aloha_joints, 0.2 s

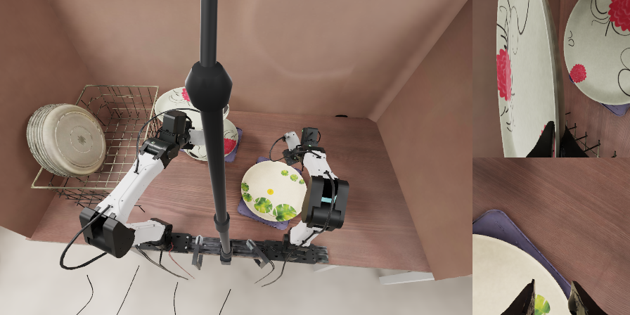R joints -5 92 61 -27 -15 -31, 400 -241 123, 53 20 -82, 46 -88 8, 21. L joints -19 69 67 -33 -9 79, 364 169 299, 82 -8 -56, -56 -3 -83, 3. Camera -180 -30 964, 54 2 -84, 8 -100 2
[-0.328, 1.202, 1.165, -0.571, -0.161, 1.377, 0.03, -0.086, 1.605, 1.063, -0.467, -0.265, -0.546, 0.21]

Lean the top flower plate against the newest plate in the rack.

[-0.376, 1.251, 1.322, -0.727, -0.418, 1.122, 0.00, -0.224, 1.482, 0.885, -0.442, -0.241, -0.726, 0.20]
